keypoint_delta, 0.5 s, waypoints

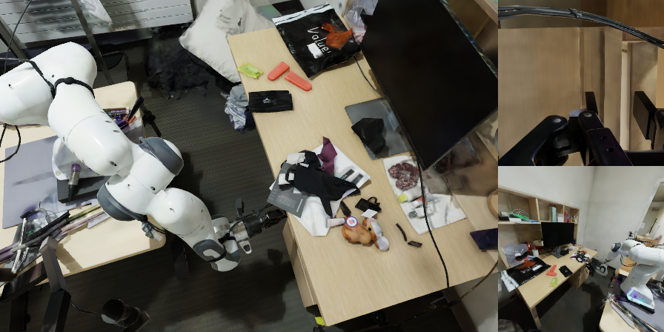R 140 1141 385, 93 0 37, 1 -100 -3, 35. Camera 1024, 0 89 45, 100 0 0

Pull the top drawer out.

R495491504499508497500499501
